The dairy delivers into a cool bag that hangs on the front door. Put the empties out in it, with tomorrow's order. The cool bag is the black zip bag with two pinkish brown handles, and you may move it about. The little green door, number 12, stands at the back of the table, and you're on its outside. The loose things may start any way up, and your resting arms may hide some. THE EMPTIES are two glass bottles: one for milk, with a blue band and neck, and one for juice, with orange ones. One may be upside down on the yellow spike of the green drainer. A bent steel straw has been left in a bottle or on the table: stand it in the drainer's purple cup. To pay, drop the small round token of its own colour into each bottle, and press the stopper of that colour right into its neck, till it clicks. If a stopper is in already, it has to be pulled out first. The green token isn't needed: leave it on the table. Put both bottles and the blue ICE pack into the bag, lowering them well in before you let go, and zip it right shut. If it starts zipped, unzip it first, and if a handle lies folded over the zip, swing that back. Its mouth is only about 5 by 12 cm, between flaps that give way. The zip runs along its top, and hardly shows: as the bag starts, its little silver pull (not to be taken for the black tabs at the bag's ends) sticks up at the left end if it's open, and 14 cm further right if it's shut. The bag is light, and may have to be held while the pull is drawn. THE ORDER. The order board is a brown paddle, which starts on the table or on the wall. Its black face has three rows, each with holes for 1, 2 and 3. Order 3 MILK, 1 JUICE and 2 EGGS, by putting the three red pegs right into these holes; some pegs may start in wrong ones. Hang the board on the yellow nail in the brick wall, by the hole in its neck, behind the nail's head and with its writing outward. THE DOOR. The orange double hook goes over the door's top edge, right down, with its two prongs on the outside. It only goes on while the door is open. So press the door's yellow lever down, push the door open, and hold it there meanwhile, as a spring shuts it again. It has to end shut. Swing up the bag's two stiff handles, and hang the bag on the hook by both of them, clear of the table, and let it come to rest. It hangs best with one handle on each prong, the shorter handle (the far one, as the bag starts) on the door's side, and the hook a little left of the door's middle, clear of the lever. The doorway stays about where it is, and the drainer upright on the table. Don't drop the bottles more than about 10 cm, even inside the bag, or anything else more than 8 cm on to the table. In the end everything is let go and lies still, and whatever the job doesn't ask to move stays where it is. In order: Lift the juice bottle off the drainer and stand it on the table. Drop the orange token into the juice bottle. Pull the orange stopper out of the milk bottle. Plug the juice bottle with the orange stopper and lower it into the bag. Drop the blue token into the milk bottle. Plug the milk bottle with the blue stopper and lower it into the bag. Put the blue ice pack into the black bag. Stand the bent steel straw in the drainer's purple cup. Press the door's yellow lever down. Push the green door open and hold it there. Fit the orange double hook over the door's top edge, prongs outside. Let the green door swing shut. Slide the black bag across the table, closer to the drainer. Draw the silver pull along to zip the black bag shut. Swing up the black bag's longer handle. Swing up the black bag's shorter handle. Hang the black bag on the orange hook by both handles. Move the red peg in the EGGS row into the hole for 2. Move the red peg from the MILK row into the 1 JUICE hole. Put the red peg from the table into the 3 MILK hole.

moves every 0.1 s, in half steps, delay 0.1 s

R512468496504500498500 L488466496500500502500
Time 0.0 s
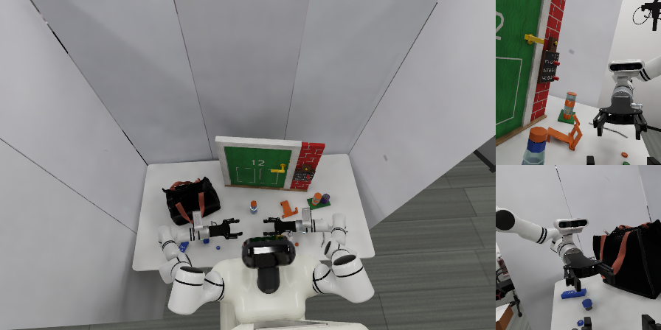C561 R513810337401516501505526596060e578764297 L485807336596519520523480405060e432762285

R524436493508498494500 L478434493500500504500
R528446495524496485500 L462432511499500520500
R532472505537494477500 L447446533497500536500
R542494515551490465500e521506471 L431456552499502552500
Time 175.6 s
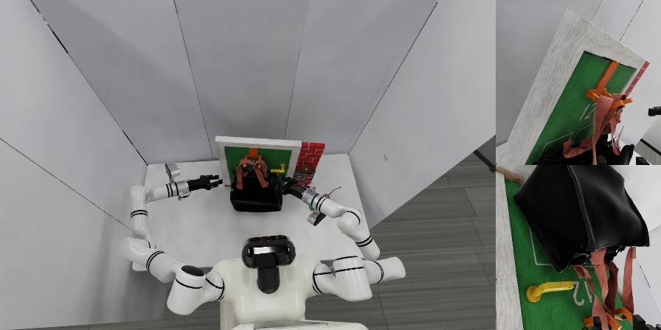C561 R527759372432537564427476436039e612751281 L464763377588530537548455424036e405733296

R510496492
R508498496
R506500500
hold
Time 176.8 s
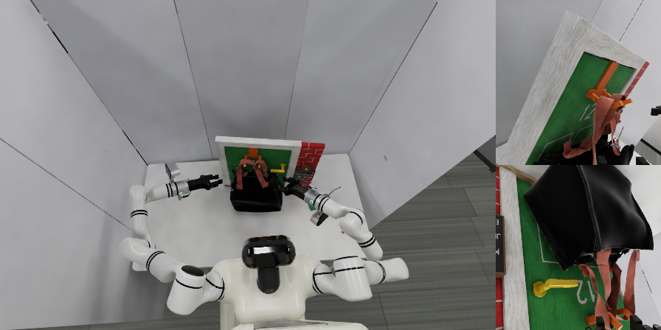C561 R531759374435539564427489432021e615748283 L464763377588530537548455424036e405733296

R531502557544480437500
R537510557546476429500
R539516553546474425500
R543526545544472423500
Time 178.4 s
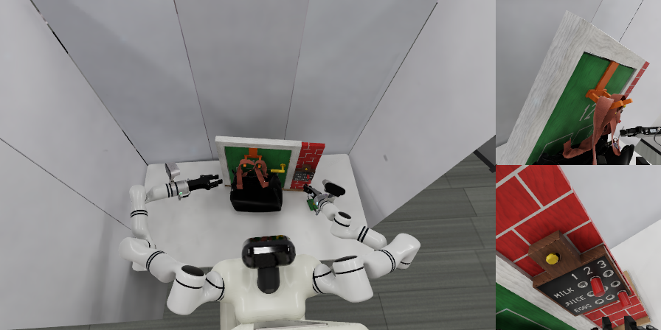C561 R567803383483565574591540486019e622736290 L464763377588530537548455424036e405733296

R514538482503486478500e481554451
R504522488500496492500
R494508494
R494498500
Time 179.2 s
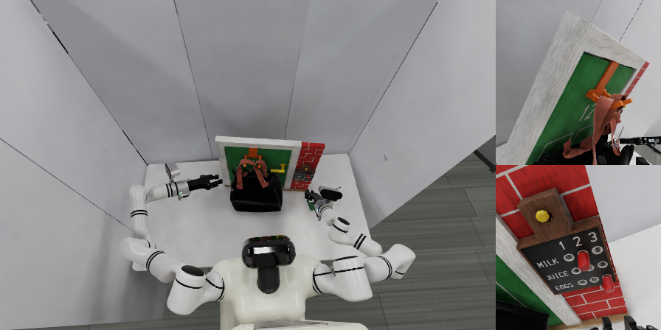C561 R569808381485565574595530492019e620742285 L464763377588530537548455424036e405733296

R498500500
hold
hold
R502496518
R503492534
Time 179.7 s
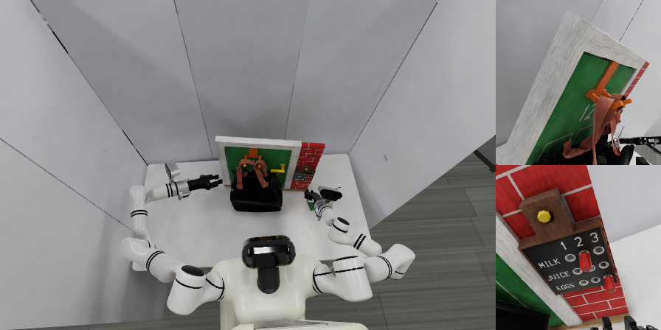C561 R569808382485566574595531492019e620742286 L464763377588530537548455424036e405733296

R503488538
R503492530e490510508
R503494524e490514502
R500500518
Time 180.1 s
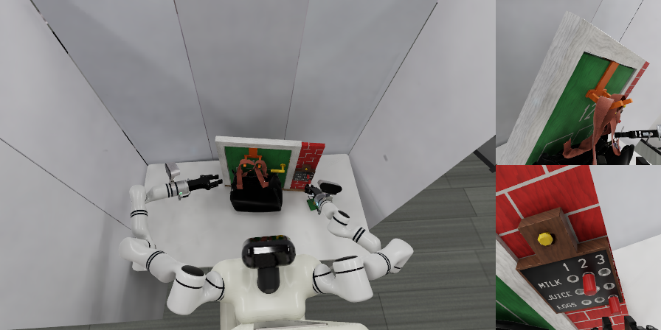C561 R570806389485565574595530492019e619741290 L464763377588530537548455424036e405733296

R500500514
R500496514
R500498514e492510500
R502498514e492512498
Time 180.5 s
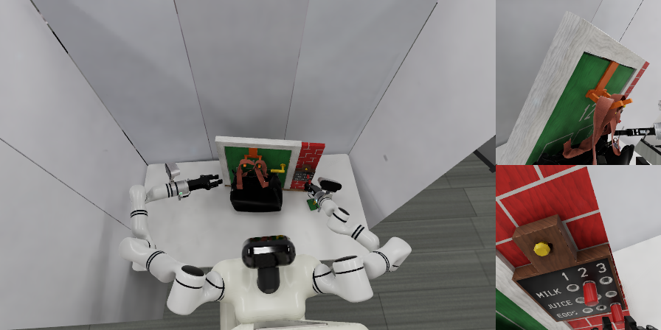C561 R570806392485565574595530493019e617742291 L464763377588530537548455424036e405733296

R500502510
R502504508
R500498506502500500481
R498498502502498500481
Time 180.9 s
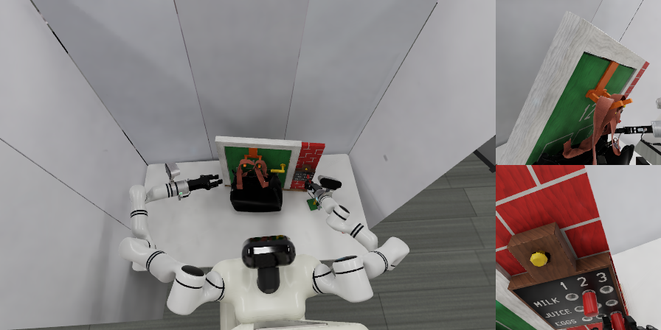C561 R570806393485565574595531492012e617743292 L464763377588530537548455424036e405733296

R500500500500500500488
R500500500500500500488
R500500500500500500488
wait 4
R500498498490496502490
R500498496478494501490
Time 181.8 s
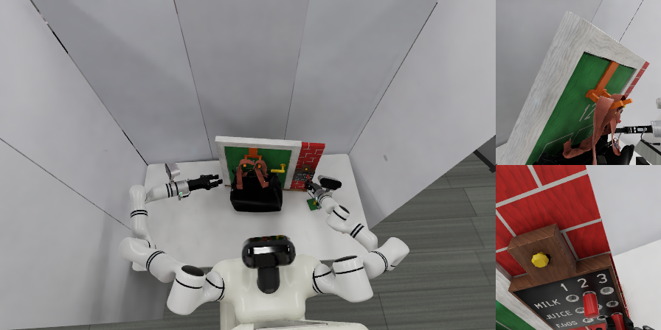C561 R570806393484567573595531492012e617742293 L464763377588530537548455424036e405733296

R500498496484496500490
R498498496
R500502494
R500502494
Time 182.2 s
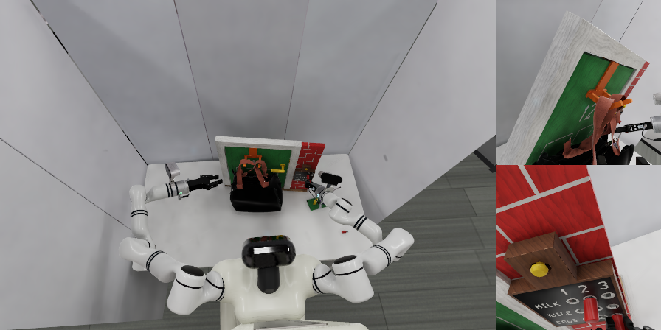C561 R570806392483572568595531491012e619736297 L464763377588530537548455424036e405733296

R500500494
R500500494
R500500494
hold
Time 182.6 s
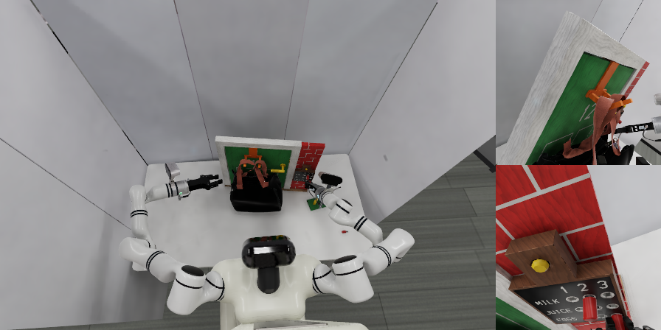C561 R570806391483572568595531492012e619736297 L464763377588530537548455424036e405733296

hold
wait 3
R500500498498506500490
R498500498496514500490
R494498498494510500490
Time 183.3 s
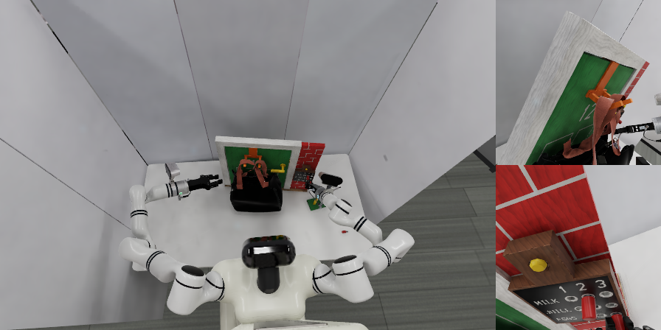C561 R570805391486573567594530486012e619737297 L464763377588530537548455424036e405733296

R492498496
R498500498498502502490
R500502498
R500500498498500500490
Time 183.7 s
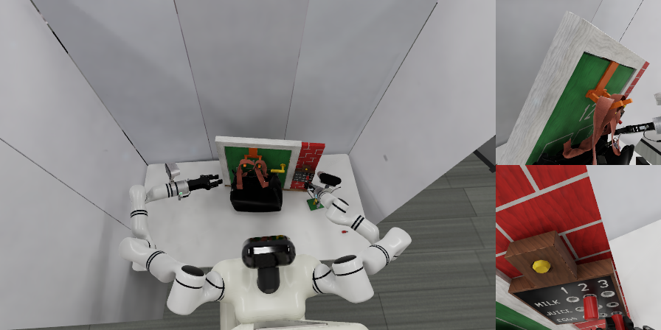C561 R570805390487574566594531484012e618737299 L464763377588530537548455424036e405733296

R498496498496500500490
R500498496
R502500498
R502500496
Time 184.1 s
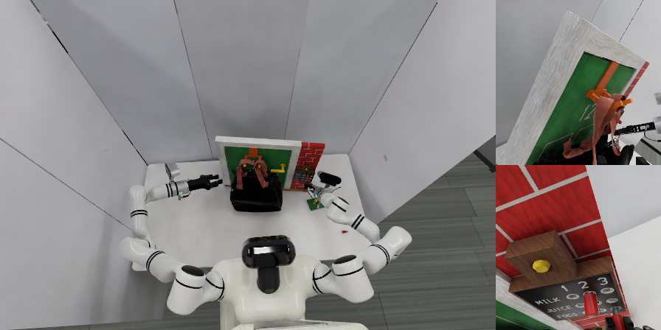C561 R569805389487575565594531483012e618736299 L464763377588530537548455424036e405733296

R500498496498498500490
hold
R502500502
hold
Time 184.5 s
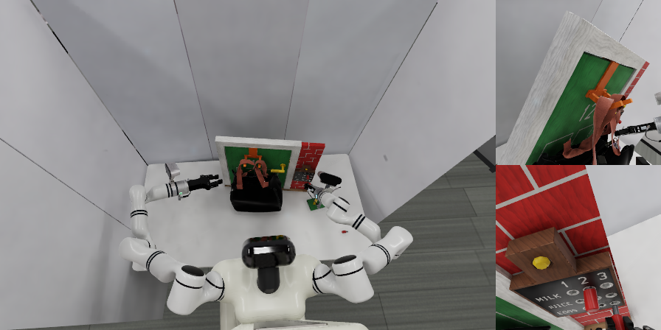C561 R569805389486576564594531484012e618736299 L464763377588530537548455424036e405733296

hold
hold
hold
R496500494508492500490
R492502486514486498490
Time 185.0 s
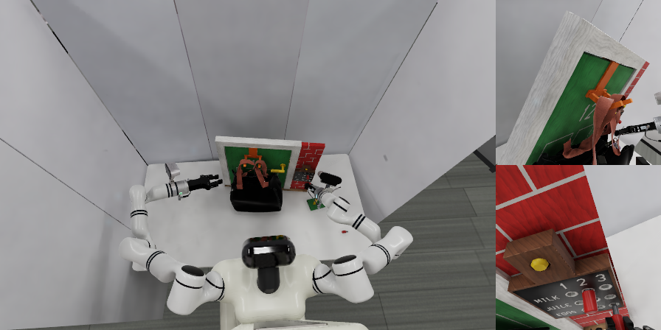C561 R569805389485574566594531487012e619736298 L464763377588530537548455424036e405733296

R498506484508492500490
R494504494
R490500502
R486500504
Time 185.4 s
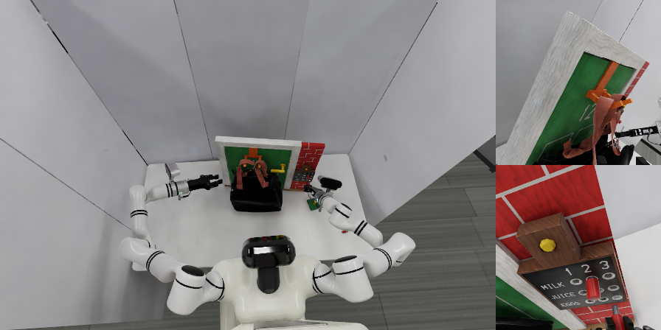C561 R568806387482572568595531492012e619738294 L464763377588530537548455424036e405733296

R486500504
R488500502
R492500502
hold
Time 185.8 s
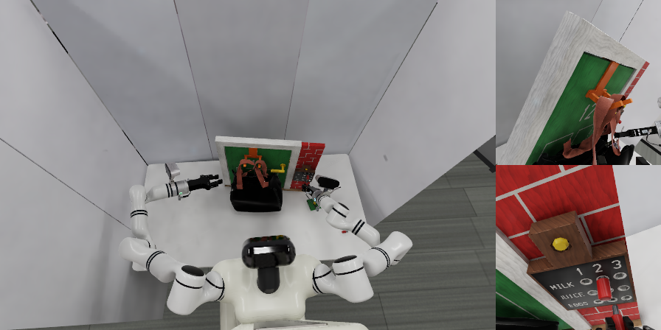C561 R566805388482571568595531492012e618739295 L464763377588530537548455424036e405733296

hold
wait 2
R502500502
R502500506
R502500510
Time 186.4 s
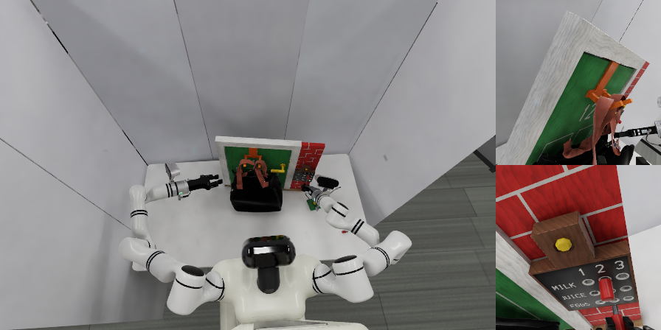C561 R566805388483572568595531491012e618739296 L464763377588530537548455424036e405733296

R502498510
R500498508
R502498508
R502498508
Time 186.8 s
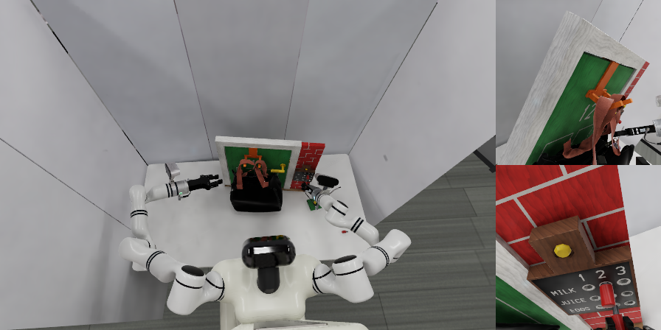C561 R566805390482572567595531491012e617738297 L464763377588530537548455424036e405733296

R502500506
R502500506
R502500506
R500498506
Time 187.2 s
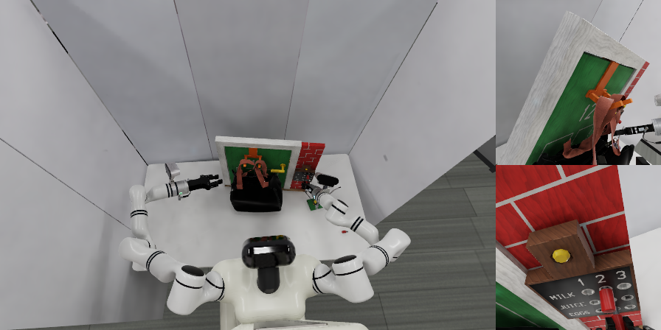C561 R566806391483572568595531491012e617738298 L464763377588530537548455424036e405733296

R500498506
R500498504
hold
hold
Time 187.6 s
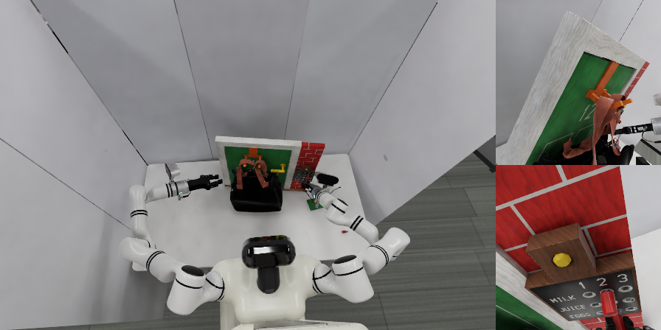C561 R566806392482572568595531491012e617738299 L464763377588530537548455424036e405733296

hold
R502498506
R502498512
R502498514
R502500508
hold
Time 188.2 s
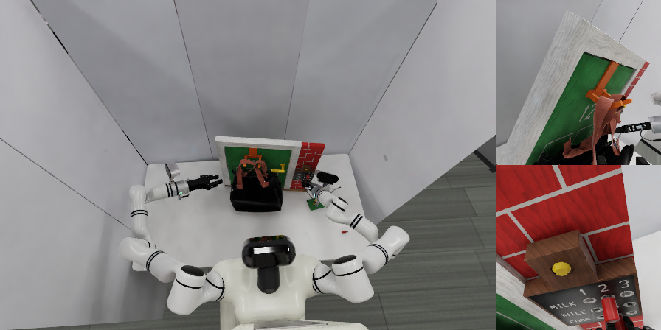C561 R566805394482572567595531491012e617738300 L464763377588530537548455424036e405733296

hold
hold
R500498500500498498514
R500498500500500498508
R500500500500500500506
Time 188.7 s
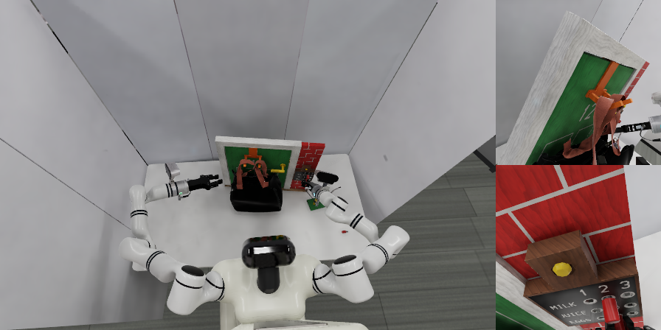C561 R566805394483572568595531492020e617737300 L464763377588530537548455424036e405733296

hold
hold
hold
hold
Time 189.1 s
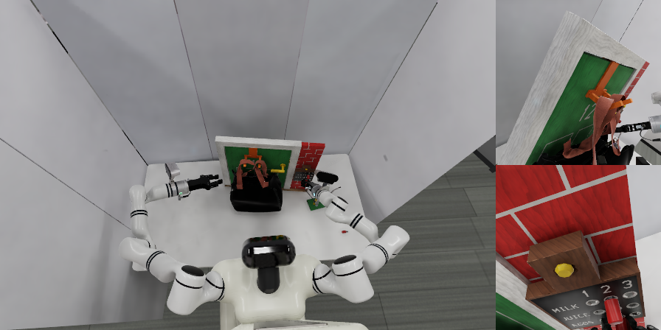C561 R566805394482572567595531492020e617738299 L464763377588530537548455424036e405733296

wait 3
R499496478
R497494456
R497472458508502500500
R499452468514504498500
R497446480514504498500
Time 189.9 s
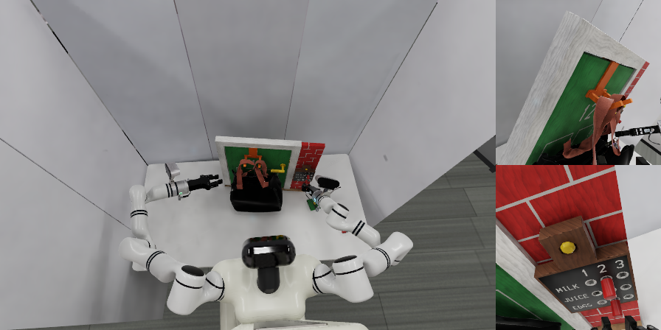C561 R566800386484568571595530492020e619739294 L464763377588530537548455424036e405733296

R494452484512504500500
R498472494506502500500
R498494498
hold
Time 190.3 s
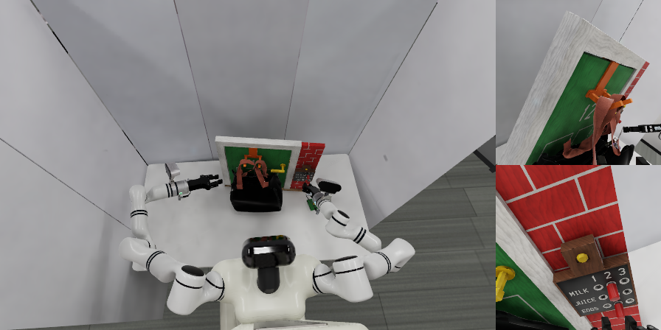C561 R565795384485565574595531492020e619740290 L464763377588530537548455424036e405733296

hold
R498496502
R498496502
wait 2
R502494514
R505492526
R507490528
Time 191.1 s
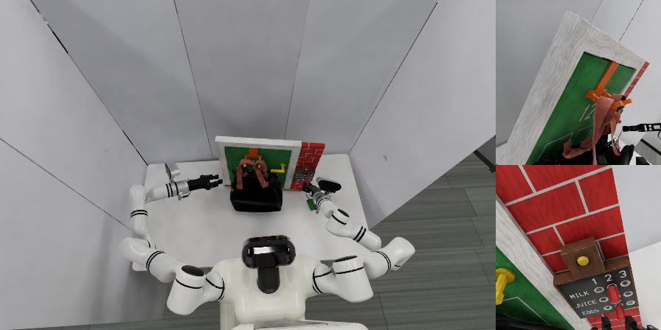C561 R565794386485565574595531492020e619739292 L464763377588530537548455424036e405733296

R503494522
R502496514
R502498512
R502498512e494508502
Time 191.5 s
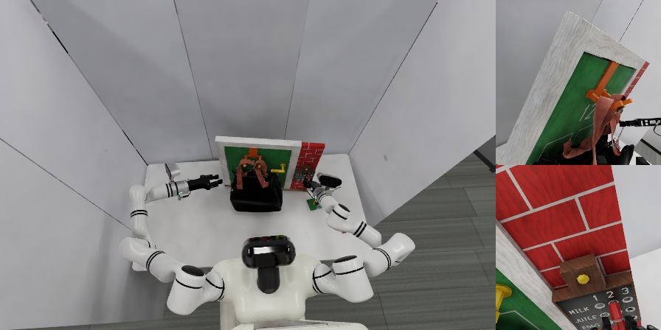C561 R566793390485565574595531492020e619738294 L464763377588530537548455424036e405733296

R500498514e494508502
R498504510
R498504510
R498502508
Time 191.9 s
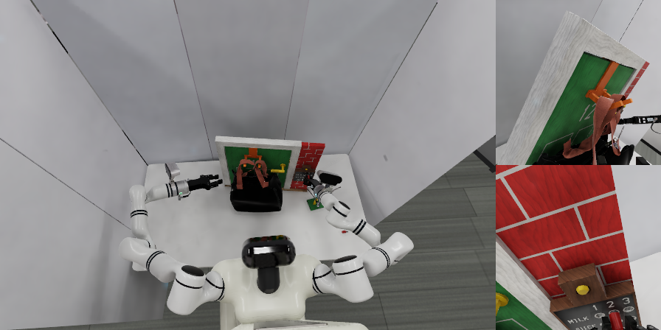C561 R567792392485565574595530492020e618739295 L464763377588530537548455424036e405733296

R496500504500500502479
R498500500500500502479
R498500500500500500488
R498502500500500500488
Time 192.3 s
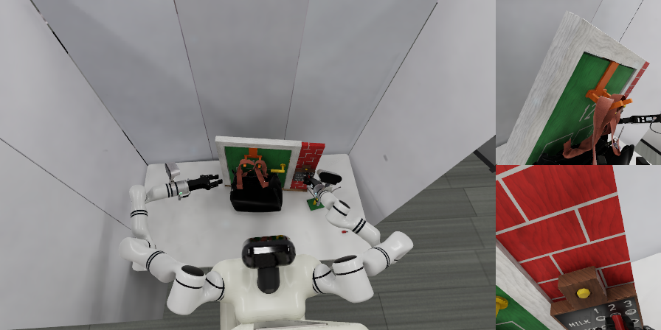C561 R567792393485565575595530492012e618738296 L464763377588530537548455424036e405733296

R498502500500500500488
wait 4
R498500498490494502490
R496498496480490501490
R498494496484496500490
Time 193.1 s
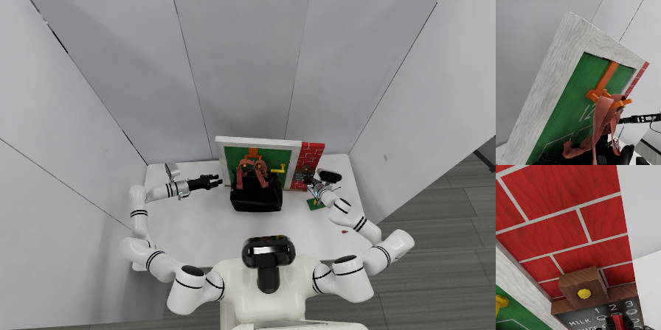C561 R566793393482570569595531493012e619735298 L464763377588530537548455424036e405733296

R498494496494502500490
R500498496
R500500498498502500490
R498498496
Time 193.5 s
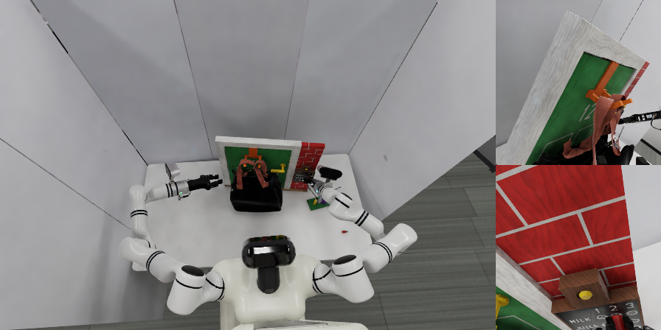C561 R566792392483572567595530491012e620731301 L464763377588530537548455424036e405733296

R498494496496502500490
R500496498
R500498498496502500490
hold
